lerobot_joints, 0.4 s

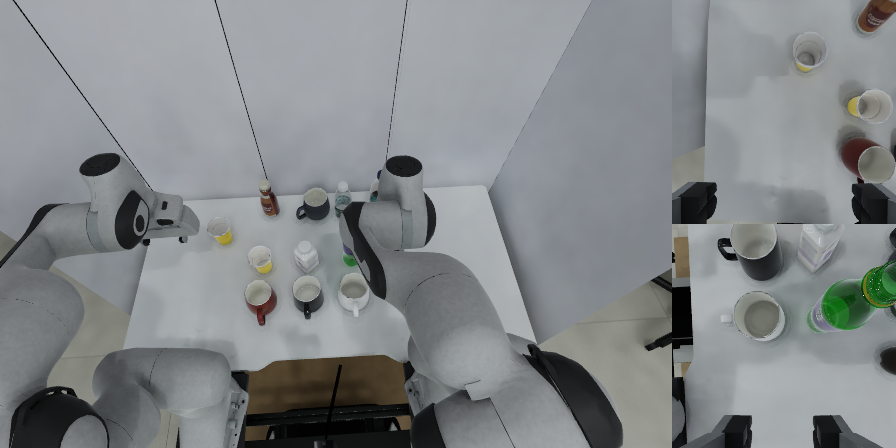R joints -13 -40 35 -160 27 122 -42, 311 -184 268, -2 0 -100, 100 -6 -2, 34. L joints -4 -40 15 -157 11 118 46, 324 370 314, 0 0 -100, 2 -100 0, 78. Camera -151 -41 1105, 53 -1 -85, -6 -100 -2
{"right_j1.pos": -13.2, "right_j2.pos": -40.1, "right_j3.pos": 35.3, "right_j4.pos": -160.3, "right_j5.pos": 26.6, "right_j6.pos": 121.9, "right_j7.pos": -41.9, "right_grip.pos": 44, "left_j1.pos": -4.3, "left_j2.pos": -40.1, "left_j3.pos": 15.2, "left_j4.pos": -157.1, "left_j5.pos": 11.1, "left_j6.pos": 117.6, "left_j7.pos": 46.2, "left_grip.pos": 100}

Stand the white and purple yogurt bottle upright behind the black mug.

{"right_j1.pos": -14.1, "right_j2.pos": -42.1, "right_j3.pos": 35.3, "right_j4.pos": -161.5, "right_j5.pos": 27.0, "right_j6.pos": 121.8, "right_j7.pos": -44.0, "right_grip.pos": 43, "left_j1.pos": -4.3, "left_j2.pos": -40.1, "left_j3.pos": 15.2, "left_j4.pos": -157.1, "left_j5.pos": 11.1, "left_j6.pos": 117.6, "left_j7.pos": 46.2, "left_grip.pos": 100}
